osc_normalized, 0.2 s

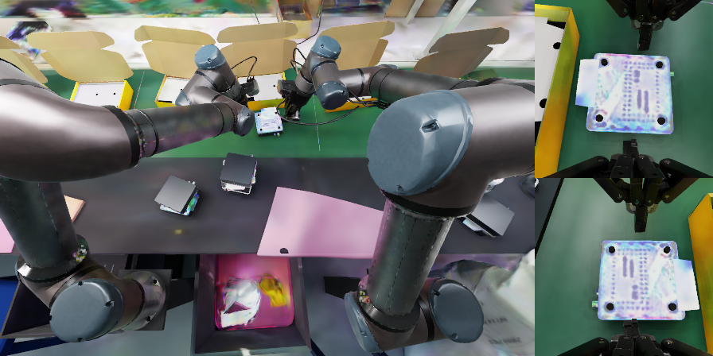R 626 -66 36, -4 31 -95, 99 13 0, 0. L 618 73 32, 3 -30 -95, -99 -14 1, 0. Camera 72 5 750, 39 0 -92, 0 -100 0

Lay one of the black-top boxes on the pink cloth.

[-0.018, 0.005, 0.043, 0.000, 0.000, 0.000, 1.00, -0.020, 0.012, 0.043, 0.000, 0.000, 0.000, 1.00]
